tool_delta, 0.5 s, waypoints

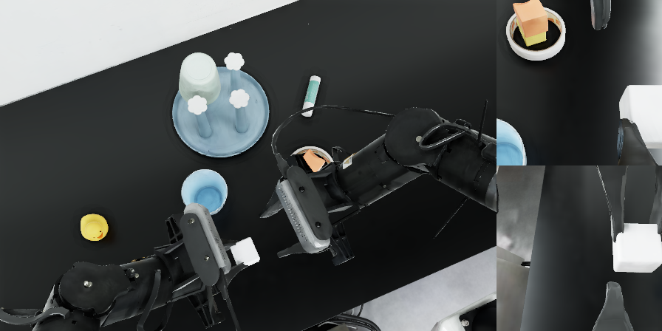R 39 565 58, -62 71 -33, -40 8 91, 49. L -22 594 24, 68 70 22, 40 -9 -91, 26. Camera 765, 0 97 25, 100 0 0

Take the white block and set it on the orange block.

R507496521502503501501 L500501500500500500496
